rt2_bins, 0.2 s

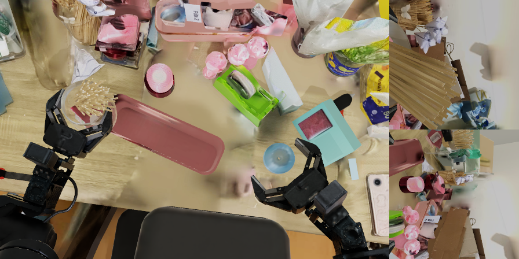R 276 -109 254, 66 71 -24, 73 -68 -2, 107. L 345 266 227, 97 -25 -1, -25 -97 0, 94. Camera 149 20 1160, 17 2 -99, 14 -99 0

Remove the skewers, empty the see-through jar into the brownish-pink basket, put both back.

0 131 165 140 138 116 150 0 126 94 127 129 128 118 89
